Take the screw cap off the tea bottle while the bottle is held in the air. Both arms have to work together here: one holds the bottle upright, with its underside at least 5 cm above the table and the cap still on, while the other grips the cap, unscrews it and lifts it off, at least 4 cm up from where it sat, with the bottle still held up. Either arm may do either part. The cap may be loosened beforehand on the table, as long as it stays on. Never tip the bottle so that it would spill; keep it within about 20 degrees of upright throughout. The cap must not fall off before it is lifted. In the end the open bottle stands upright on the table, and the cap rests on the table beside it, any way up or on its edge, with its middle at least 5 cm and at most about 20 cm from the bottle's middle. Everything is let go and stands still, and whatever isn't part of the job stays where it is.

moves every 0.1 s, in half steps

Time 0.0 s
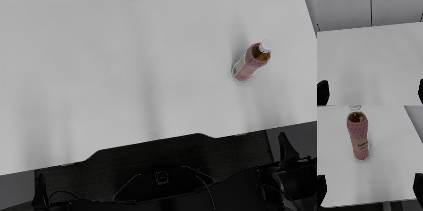C579 R577655264491553584600502509099 L424644240494540591600503505100

R492494511499496504500 L515514519498512498500
R486488522499492506500 L532528538497526495500
R473480540496488510500 L566544564495546491500
R466468555494486511500 L595552583496558485500
R459460560494486509465 L623550586497562481500
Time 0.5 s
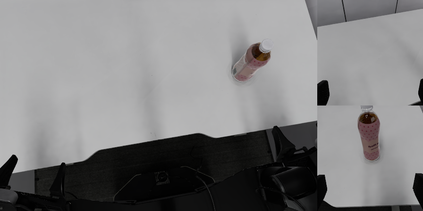C579 R572654269481557580598508518092 L435653250520545587598498479100

R455454561497486508465 L638544582500562478500
R453456559497490506479 L645532577502552478500
R450456558495492505500 L648524574502544478500
R448458556496494501500 L648522572505530485500
R446458556496494499500 L648522574506522487500
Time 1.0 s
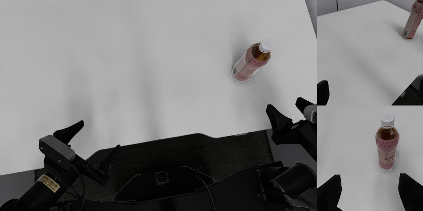C579 R562647279473562574596512525065 L465663265555544571582487444100

R442460555 L648526572510512491500
R442460555500502498500 L648526572511508494500
R444462553501504496500 L648528570519506497500
R444464553501506494500 L647538566518504499500
R447470552501508492500 L646544559521502497500
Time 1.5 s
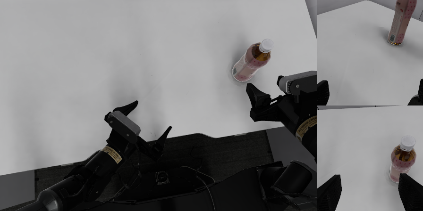C579 R550641289474564573596511525065 L496674278560541569577492437100

R447472552503508492500 L645552555520502499500
R447472552505510493500 L641560552520500499500
R446472554506512491500 L642564550520500499500
R448472556508514491500 L639564554518500499500
R451474559510516491500 L638560558515502496500
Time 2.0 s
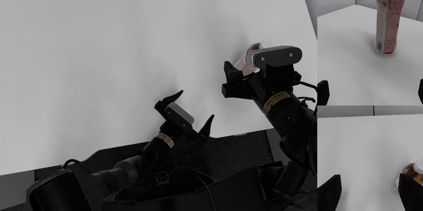C579 R538636299482563575598506519065 L525690288561535571576501435100

R458478558512516492500 L629544565511502494500
R464480557512516492500 L618528567509502493500
R476486547510514491500 L590510558505502495500
R485486538509512493500 L563502549503502496500
R494490525507508495500 L531500532
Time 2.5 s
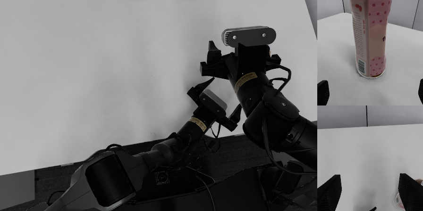C579 R532635308491560579599500511065 L546696299564529571574501433100

R498492514505504497500 L511500520
R501492508 L502500511
R501494506 L501500506
R501494506 L501500504
R501494506 L501500504
R501494506 L501498504
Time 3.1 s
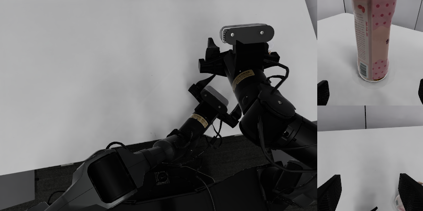C579 R531634309493559580600499510065 L547696301564529572575501433100

R501496504
hold
hold
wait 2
L517504519
L532510536
